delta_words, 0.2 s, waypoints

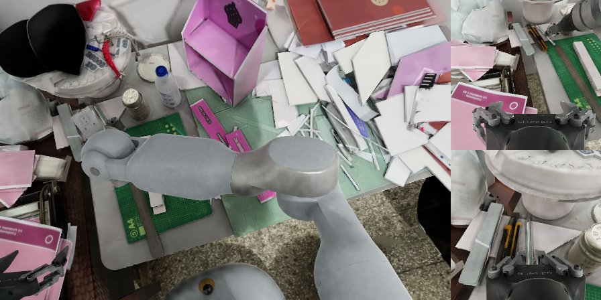R -332 747 323, -37 74 55, 82 -1 57, 17. L -375 635 -3, -5 79 61, 100 0 8, 101. Camera 766, 0 95 31, 100 0 0

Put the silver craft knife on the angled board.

R right 14 up 26 near 17 tipaway 0 open 9 L right 0 open 1
